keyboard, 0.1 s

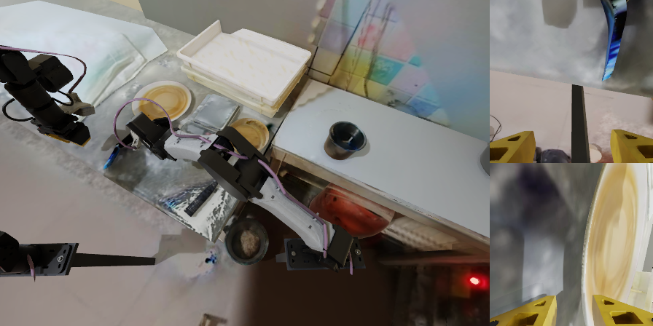R -297 588 451, -30 54 79, -12 -84 53, 23. L -506 495 326, -5 99 -16, 96 1 -27, 47. Camera 615, 0 89 46, 100 0 0

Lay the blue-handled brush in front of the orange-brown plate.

R> d3 r11 s5
